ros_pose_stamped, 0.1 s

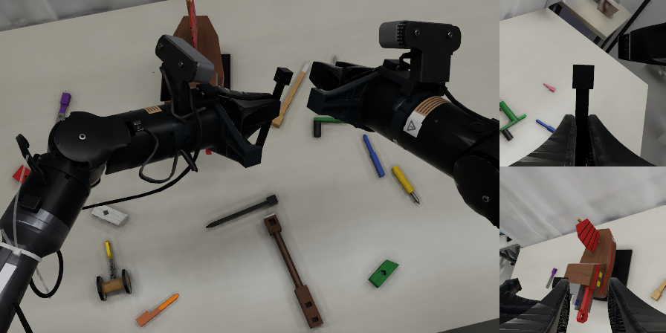R 358 -112 367, 74 44 -51, 16 -85 -50, 27. L 350 -38 321, 29 -88 -37, -78 -44 45, 9. Camera 76 18 904, 33 -4 -94, -13 -99 0
right_pose: {position: {x: 0.3584, y: -0.1116, z: 0.3674}, orientation: {x: -0.868, y: 0.036, z: -0.416, w: 0.270}}
right_gripper: {position: 0.0269}
left_pose: {position: {x: 0.3504, y: -0.0377, z: 0.3214}, orientation: {x: 0.770, y: -0.306, z: 0.357, w: 0.431}}
left_gripper: {position: 0.0087}

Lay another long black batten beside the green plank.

right_pose: {position: {x: 0.3540, y: -0.0795, z: 0.3564}, orientation: {x: -0.879, y: 0.042, z: -0.360, w: 0.309}}
right_gripper: {position: 0.0255}
left_pose: {position: {x: 0.3503, y: -0.0375, z: 0.3215}, orientation: {x: 0.770, y: -0.307, z: 0.357, w: 0.431}}
left_gripper: {position: 0.0000}
